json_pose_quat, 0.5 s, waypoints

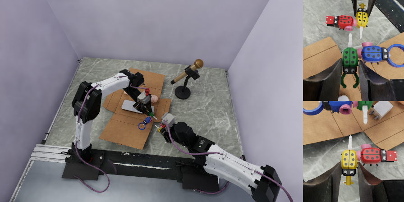R 153 -99 101, 54 67 -51, 80 -60 6, 26. L 241 -18 132, -53 -74 -41, -81 58 0, 26. Camera -173 -46 924, 53 2 -85, 8 -100 2
{"right": {"position": [0.153, -0.099, 0.101], "rotation": [0.197, -0.770, -0.401, -0.456], "gripper": 0.026}, "left": {"position": [0.241, -0.018, 0.132], "rotation": [0.483, 0.383, -0.747, 0.248], "gripper": 0.026}}

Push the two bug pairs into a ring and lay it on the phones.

{"right": {"position": [0.157, -0.084, 0.128], "rotation": [0.224, -0.746, -0.401, -0.482], "gripper": 0.000}, "left": {"rotation": [0.484, 0.383, -0.747, 0.248], "gripper": 0.000}}
